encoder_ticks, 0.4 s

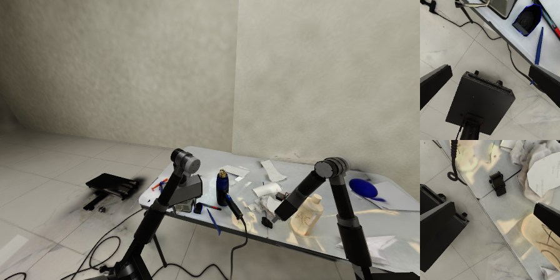R joints 136 -79 -98 -103 32 131 -17, 538 -268 145, 22 18 -96, 65 -76 0, 82. L joints -122 -115 126 -96 5 134 -64, 559 137 146, 8 4 -100, 42 -91 0, 82. Torso joints 457. Base. Camera 130 0 696, 90 4 -44, 3 -100 -3
3598,1151,937,880,2413,3535,1857,82,660,742,3482,953,2104,3571,1318,82,457,0,0,2048

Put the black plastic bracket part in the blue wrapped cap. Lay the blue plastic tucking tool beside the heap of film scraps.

3598,1151,937,880,2413,3535,1857,82,660,741,3482,953,2104,3571,1318,82,457,20,-2,2048
